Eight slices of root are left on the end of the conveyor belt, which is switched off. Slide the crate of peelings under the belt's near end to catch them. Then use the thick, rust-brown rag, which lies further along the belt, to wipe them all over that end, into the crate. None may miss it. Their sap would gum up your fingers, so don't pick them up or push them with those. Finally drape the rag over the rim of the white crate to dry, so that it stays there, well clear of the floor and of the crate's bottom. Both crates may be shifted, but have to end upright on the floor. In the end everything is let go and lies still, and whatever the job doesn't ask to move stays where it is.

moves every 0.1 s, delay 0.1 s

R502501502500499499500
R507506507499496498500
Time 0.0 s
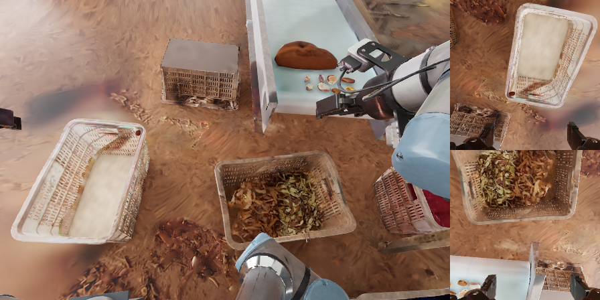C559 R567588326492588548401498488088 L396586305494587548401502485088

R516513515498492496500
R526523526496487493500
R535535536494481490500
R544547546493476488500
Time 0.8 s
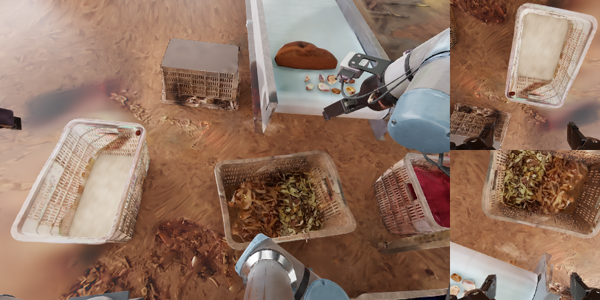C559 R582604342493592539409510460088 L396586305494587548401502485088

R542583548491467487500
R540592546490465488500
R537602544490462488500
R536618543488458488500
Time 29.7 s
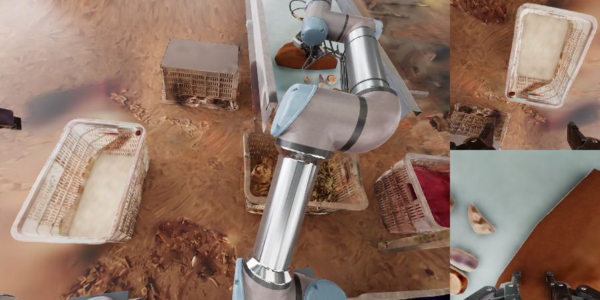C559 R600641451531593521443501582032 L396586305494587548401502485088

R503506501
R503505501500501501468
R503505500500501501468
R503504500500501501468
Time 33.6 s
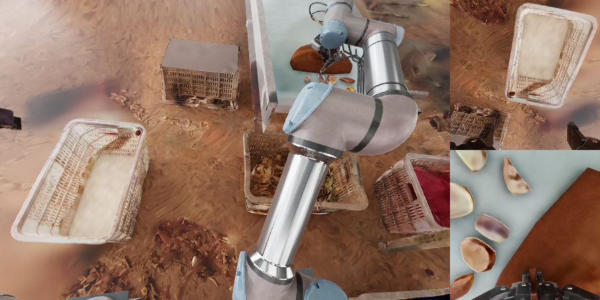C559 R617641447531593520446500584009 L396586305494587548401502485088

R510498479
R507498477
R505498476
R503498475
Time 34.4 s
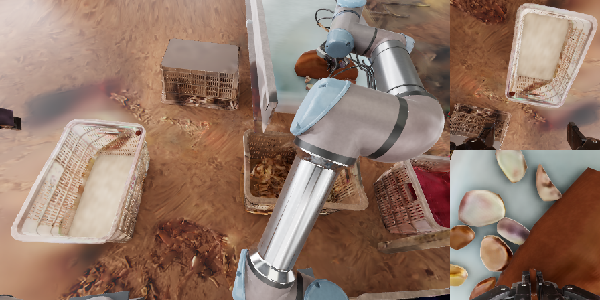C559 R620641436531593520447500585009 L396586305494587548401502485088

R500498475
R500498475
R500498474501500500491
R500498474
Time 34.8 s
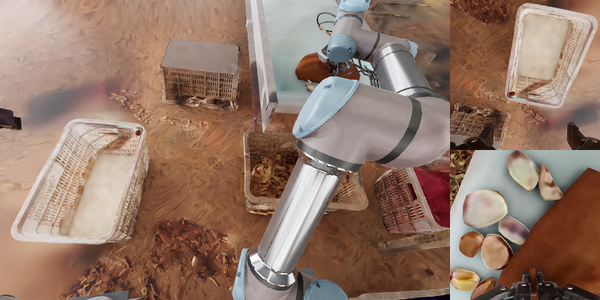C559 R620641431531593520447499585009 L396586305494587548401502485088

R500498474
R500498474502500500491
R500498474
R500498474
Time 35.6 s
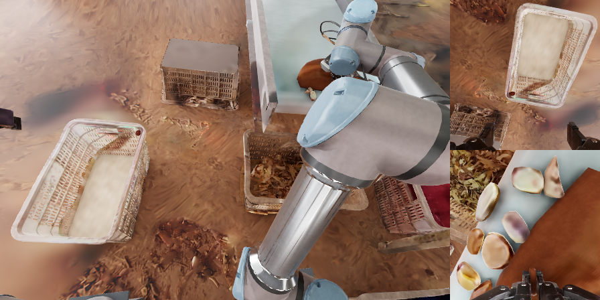C559 R620641419532592523447497585009 L396586305494587548401502485088

R500499474505500500491
R500499474505500500491
R500499476505500500491
R500499477507500500491
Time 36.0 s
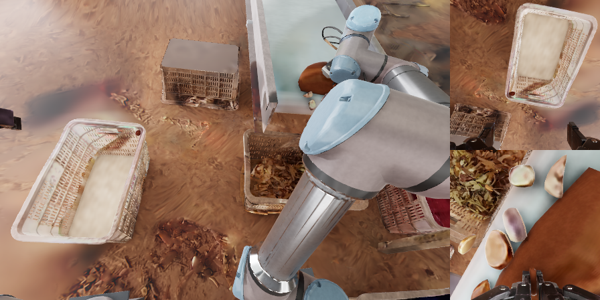C559 R620641413532591526447494585009 L396586305494587548401502485088

R500499477509500500491
R500500476511500499491
R500500476512500499491
R500500478511500499491
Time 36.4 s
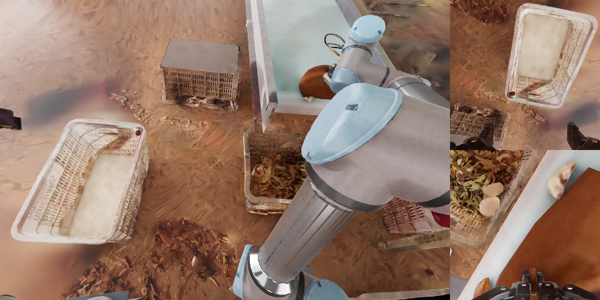C559 R620641407532589532447489584009 L396586305494587548401502485088

R500501479514500499491
R500503479516500499491
R500504478518500499491
R500503482516500500491
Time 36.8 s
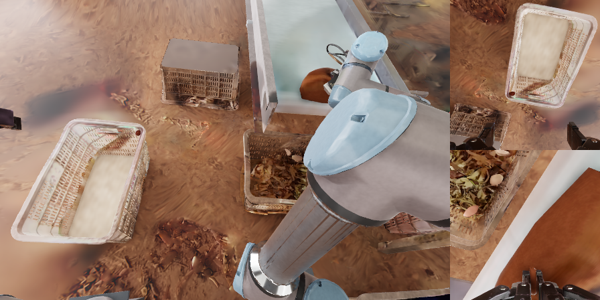C559 R620642402532585542447480582009 L396586305494587548401502485088

R500504482518500499491
R499505482519500499491
R499505482520500499491
R499497482519500499491
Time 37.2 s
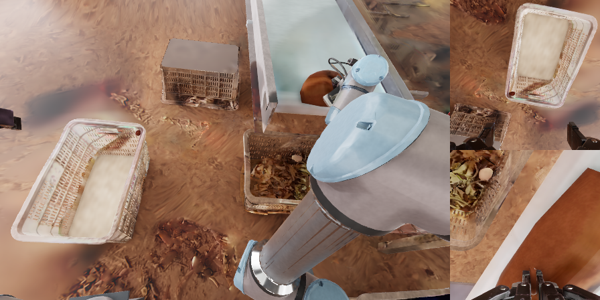C559 R620643398532578554447468578009 L396586305494587548401502485088

R499489481518500500491
R497470483510499500491
R496453485504498501491
R493437489495495503491
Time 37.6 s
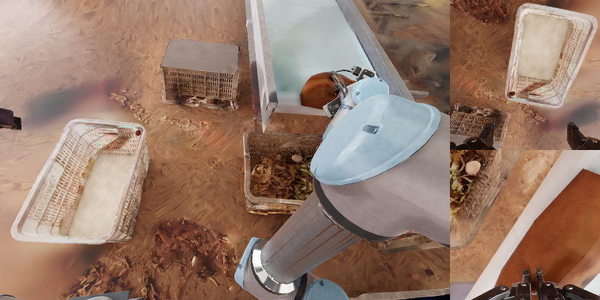C559 R620641394532570564446457573009 L396586305494587548401502485088

R491427492489492505491
R488421495484487507491
R485419497481484509491
R483419497479481510491
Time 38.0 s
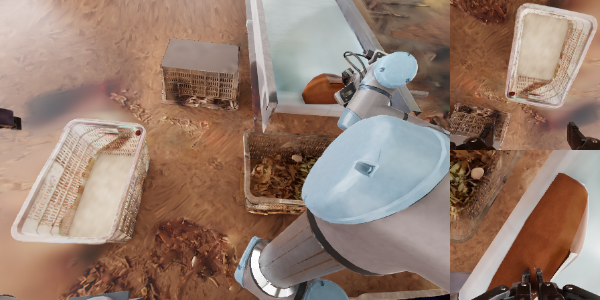C559 R618626392525576560443461573009 L396586305494587548401502485088

R481419497478479511491
R478420497479478512491
R476421497480477513491
R467425498483477513491
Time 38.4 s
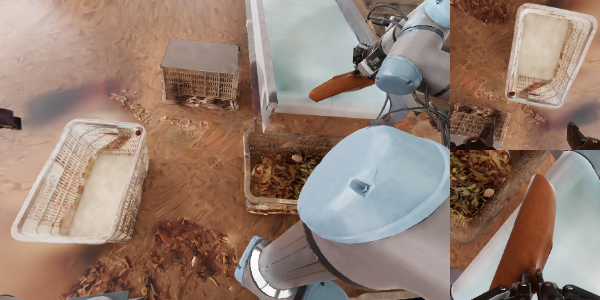C559 R614607392509587548434469569009 L396586305494587548401502485088

R459428500486476514491
R445431501491475514491
R434434503495474515491
R446451503498480512491
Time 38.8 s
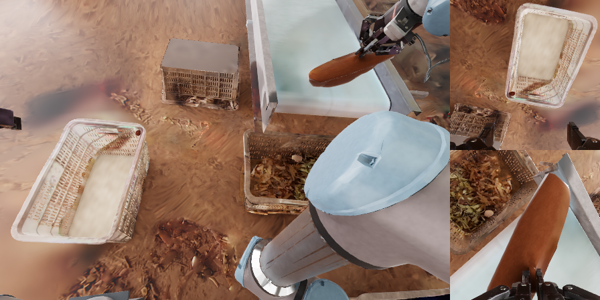C559 R605590392491593536425470558009 L396586305494587548401502485088

R441453503500480513491
R437453504501480513491
R429449505501478515491
R423444506502476516491
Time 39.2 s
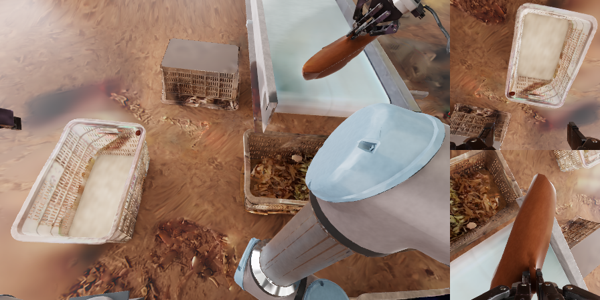C559 R592580393476592532420463547009 L396586305494587548401502485088

R439456504501481513491
R439456504501481513491
R438456504501481513491
R440457504502481512491
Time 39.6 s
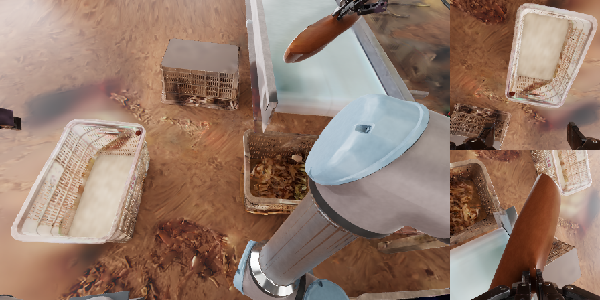C559 R574567394458587526418452530009 L396586305494587548401502485088

R442459504502482512491
R457470502502487509491
R472480501501491506491
R484489501501495503491
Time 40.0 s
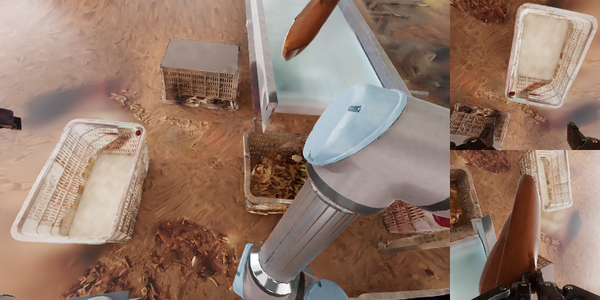C559 R561557394447582520419444518009 L396586305494587548401502485088

R492494500
R496497500
R498498500
hold
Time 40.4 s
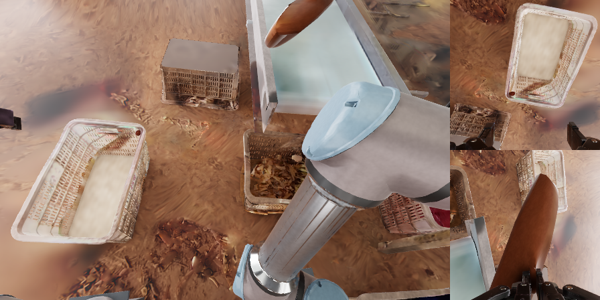C559 R558555394445581519420442515009 L396586305494587548401502485088

hold
hold
hold
hold
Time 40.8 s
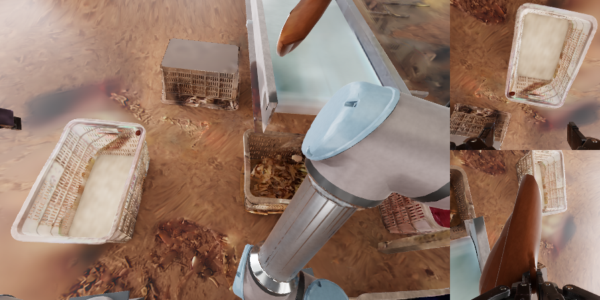C559 R557555394445581519420442514009 L396586305494587548401502485088

hold
hold
hold
hold
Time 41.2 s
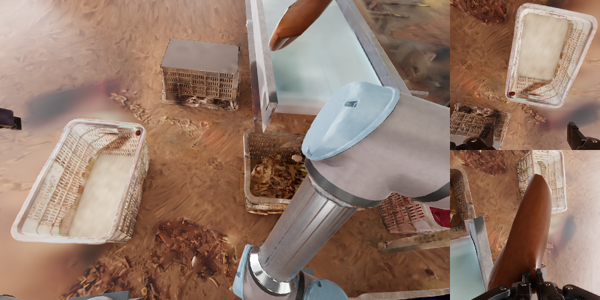C559 R557555394445581519420442515009 L396586305494587548401502485088

hold
hold
hold
hold
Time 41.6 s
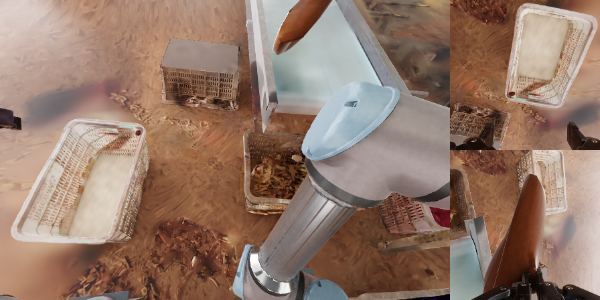C559 R557555394445581519420442515009 L396586305494587548401502485088

hold
hold
hold
hold
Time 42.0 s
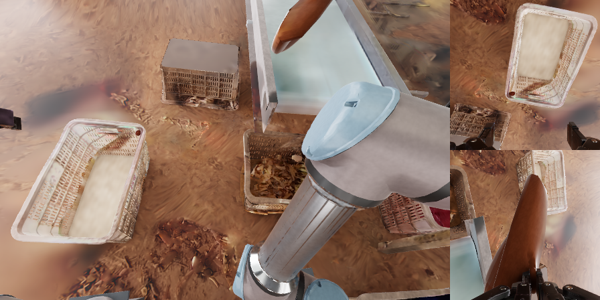C559 R557555394445581519420442515009 L396586305494587548401502485088

hold
hold
hold
hold
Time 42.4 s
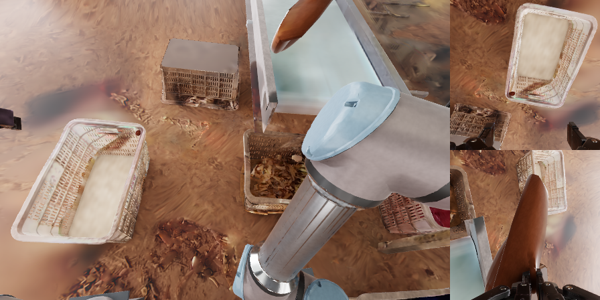C559 R557555394445581519420442515009 L396586305494587548401502485088

hold
hold
hold
hold
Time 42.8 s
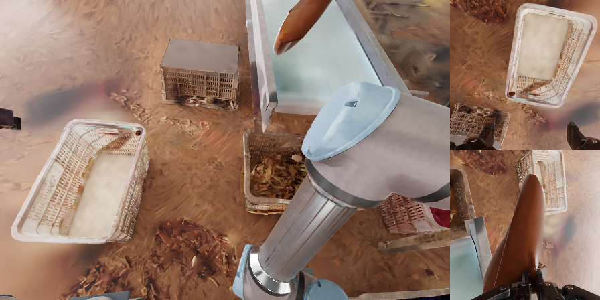C559 R557555394445581519420442515009 L396586305494587548401502485088

hold
hold
hold
hold
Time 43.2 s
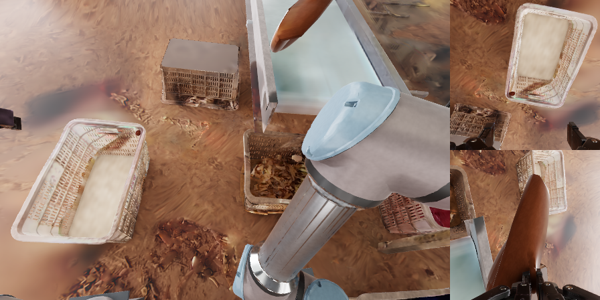C559 R557555394445581519420442515009 L396586305494587548401502485088

hold
hold
hold
hold
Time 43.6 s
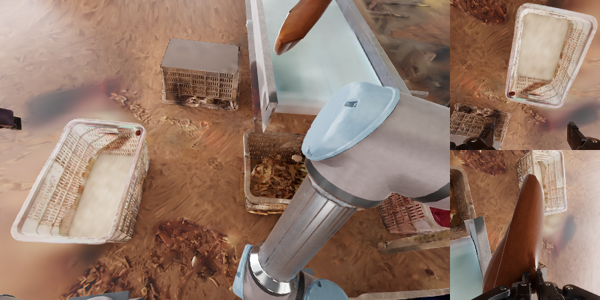C559 R557555394445581519420442515009 L396586305494587548401502485088

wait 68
R496503502
R483512507499497499491
R462526515498494497491
R434543522496490494491
R404563528495486492491
R417554523496488493491
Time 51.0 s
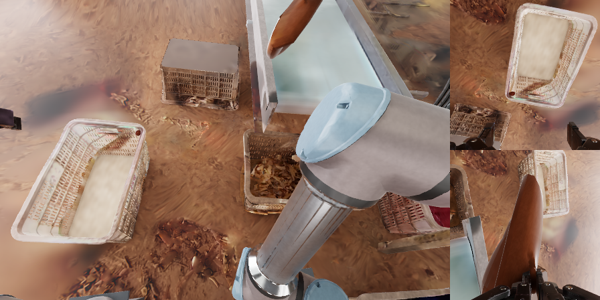C559 R550560397446583515418444512009 L396586305494587548401502485088

R394568522496485492491
R369582517497482490491
R390568512498485492491
R362583503498482490491
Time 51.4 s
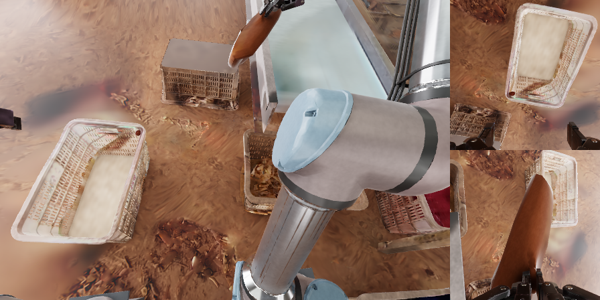C559 R525576402451587506413450503009 L396586305494587548401502485088

R396562499499487492491
R366579487500484490491
R397561487500488492491
R365580471501484491491
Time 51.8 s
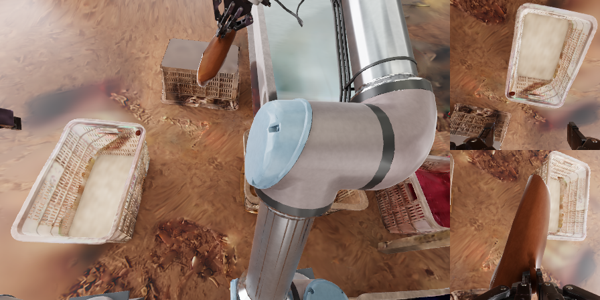C559 R495594402457590499410457492009 L396586305494587548401502485088

R396562475501488493491
R366580456502485491491
R397562463502488493491
R371578442503485491491
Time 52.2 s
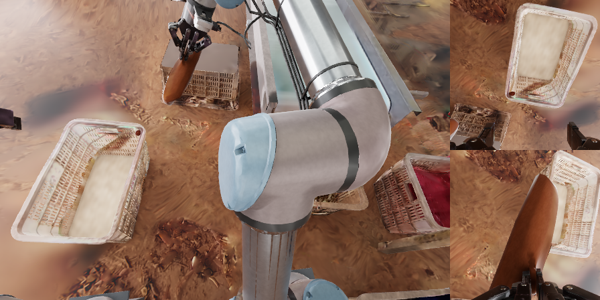C559 R467611394464593495409463481009 L396586305494587548401502485088

R401560452503489494491
R380575430504486492491
R409557443503489495491
R393569423504487494491
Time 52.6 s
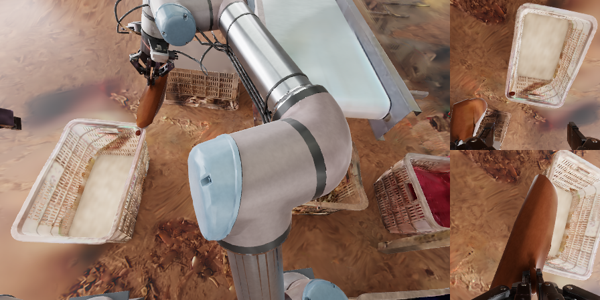C559 R440627381470595494409470470009 L396586305494587548401502485088

R420552439503490495491
R409562421505489495491
R433547438504492496491
R426554424505490496491
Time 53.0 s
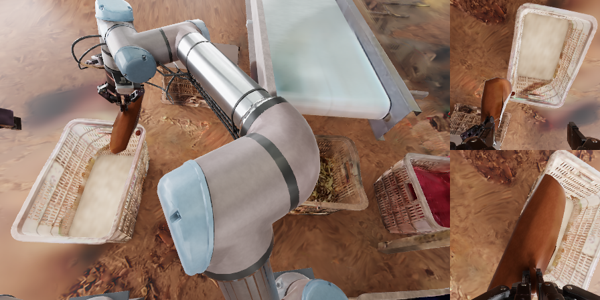C559 R419641364475597495411475461009 L396586305494587548401502485088

R428555418505490496491
R432553418505490496491
R446543430504492497491
R464529451503494498491
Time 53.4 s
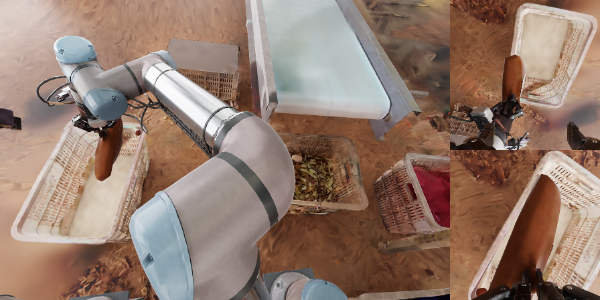C559 R402654346478598497414480453009 L396586305494587548401502485088

R479518470501497499491
R489510484
R494505492
R497503496
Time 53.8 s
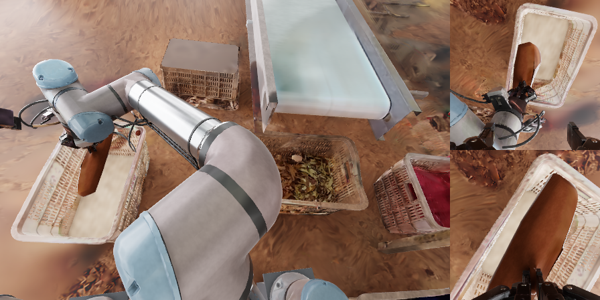C559 R396659336480598498416481450009 L396586305494587548401502485088

R498502498
hold
hold
hold
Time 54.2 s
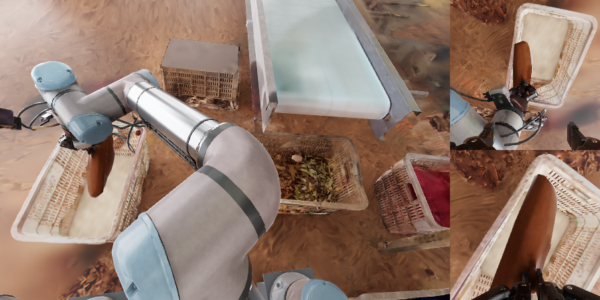C559 R395660336480598498416481450009 L396586305494587548401502485088

hold
hold
hold
hold
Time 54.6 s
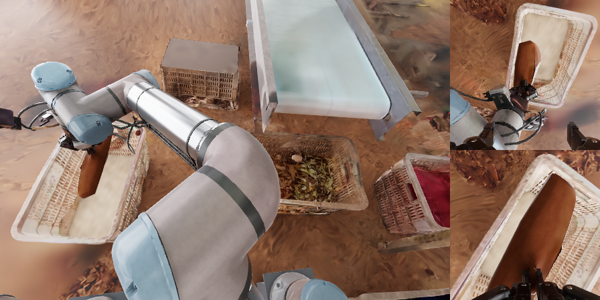C559 R395660335480598498416481450009 L396586305494587548401502485088

hold
hold
hold
hold
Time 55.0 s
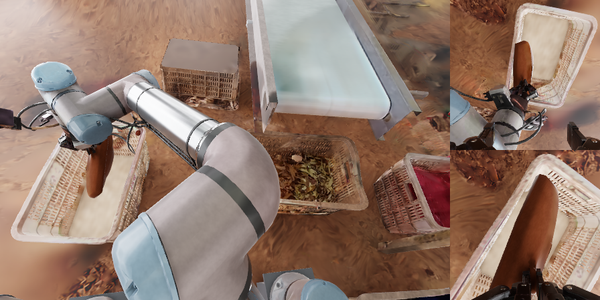C559 R395660335480598498416481450009 L396586305494587548401502485088

hold
hold
hold
hold
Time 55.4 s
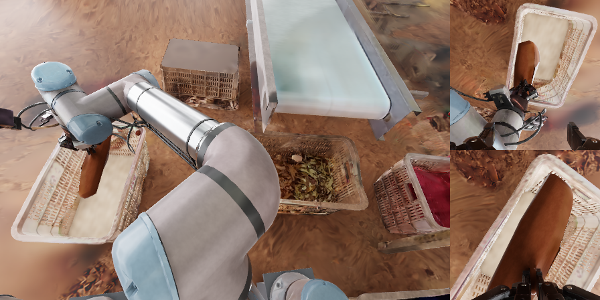C559 R395660335480598498416481450009 L396586305494587548401502485088

hold
hold
hold
hold
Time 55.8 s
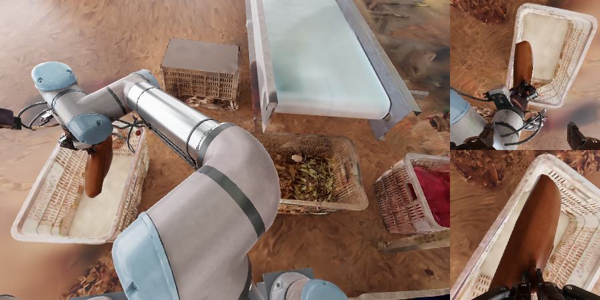C559 R395660336480598498416481450009 L396586305494587548401502485088

hold
hold
hold
hold
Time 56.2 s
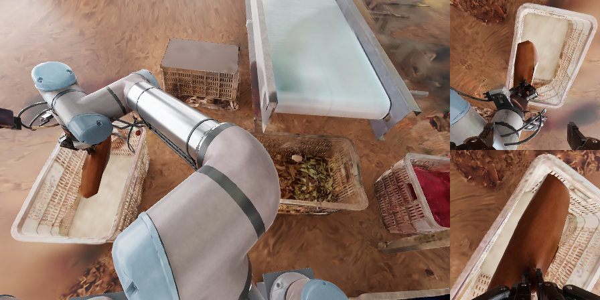C559 R395660336480598498416481450009 L396586305494587548401502485088

hold
hold
hold
hold
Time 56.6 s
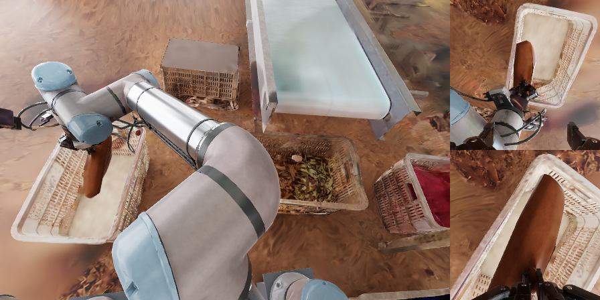C559 R395660336480598498416481450009 L396586305494587548401502485088

hold
hold
hold
hold
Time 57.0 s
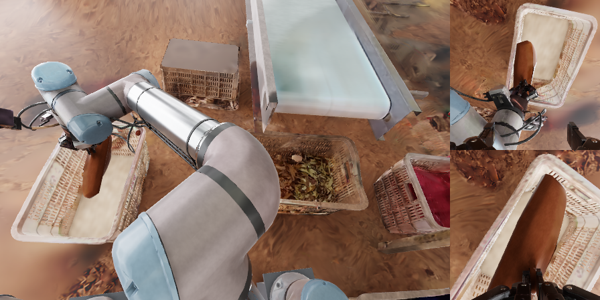C559 R395660336480598498416481450009 L396586305494587548401502485088

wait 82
R502505500
R504511500
R505517500
R507520501
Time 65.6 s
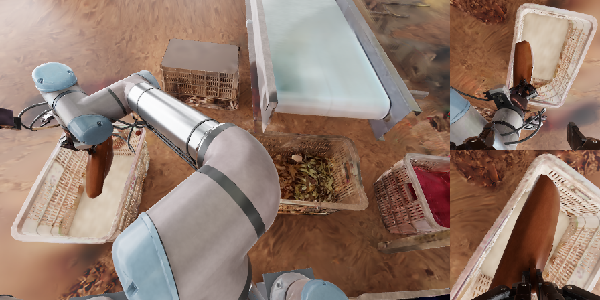C559 R395661335480598498416481450009 L396586305494587548401502485088

R507522501
R508524500
R508525500
R508527500
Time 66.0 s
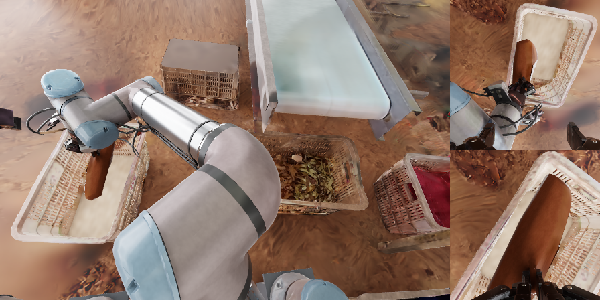C559 R397665336480598498416481450009 L396586305494587548401502485088

R508527500
R507526500
R507526500
R507526500
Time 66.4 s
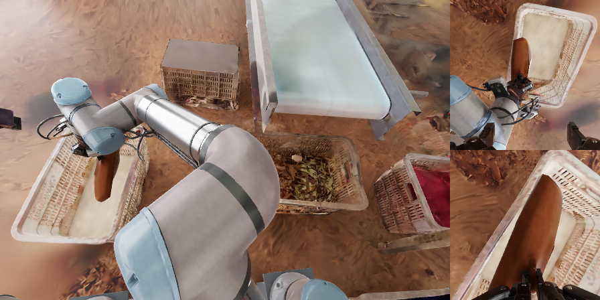C559 R399671336480598498416481450009 L396586305494587548401502485088

R508526500
R508527500
R508527500
R508527500
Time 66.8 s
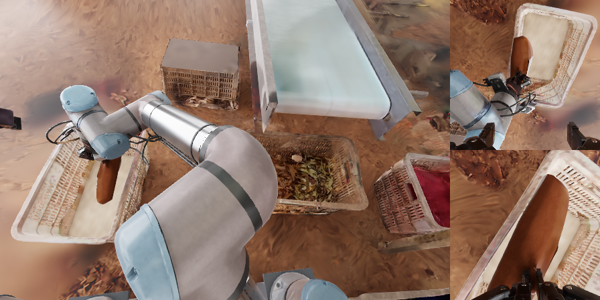C559 R400677336480598498416481450009 L396586305494587548401502485088

R510525500501500500492
R512524500502500500492
R514523500
R515522500503500500492
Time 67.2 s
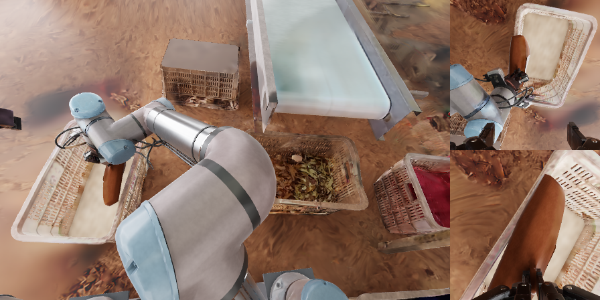C559 R402682336479598499416482449009 L396586305494587548401502485088

R516521500503500500492
R513516500
R515512500504500500492
R517508501505500500492
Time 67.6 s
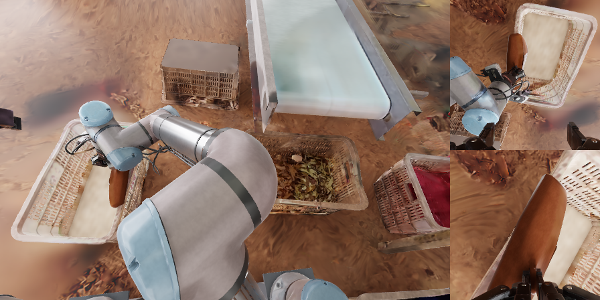C559 R406688335479598501416483449009 L396586305494587548401502485088

R520507500506500500492
R523506501506500500492
R524506500506500499492
R523505500506500499492
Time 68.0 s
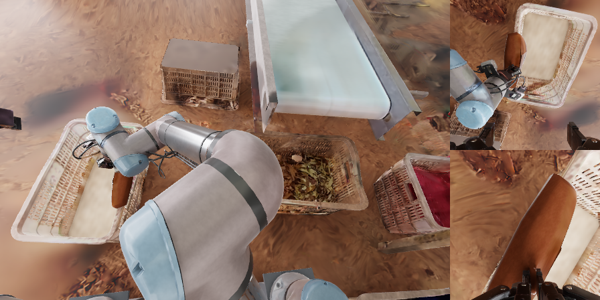C559 R410689336479598505416485448009 L396586305494587548401502485088

R523506500507500499492
R522507500507500500492
R521508501507500500492
R519508501507500500492
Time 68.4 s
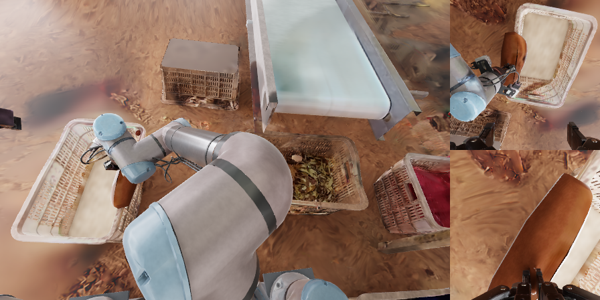C559 R416691336480597510416488448009 L396586305494587548401502485088

R518507501507500500492
R516507500506500500492
R515506500506500500492
R513506500505500500492
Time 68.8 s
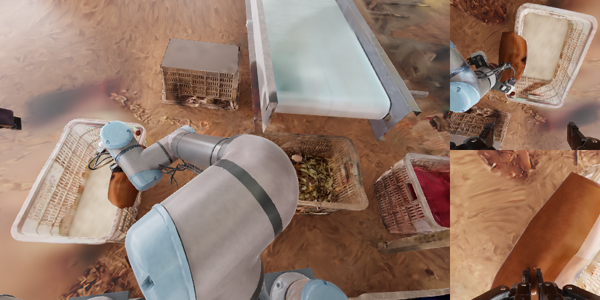C559 R420693336480597516416491447009 L396586305494587548401502485088

R511504500504500500492
R509505501504500500492
R508505501504500500492
R507505501504500500492
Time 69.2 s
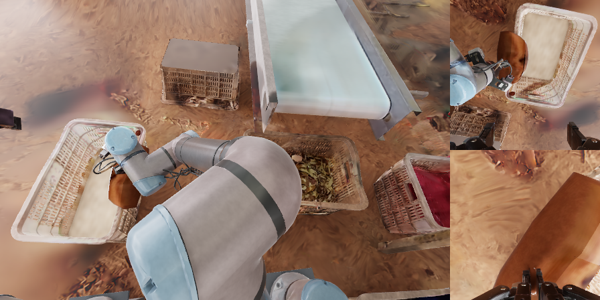C559 R423694336480596519416493447009 L396586305494587548401502485088

R507505501504500499492
R506505500503500499492
R505505500503500499492
R504505500
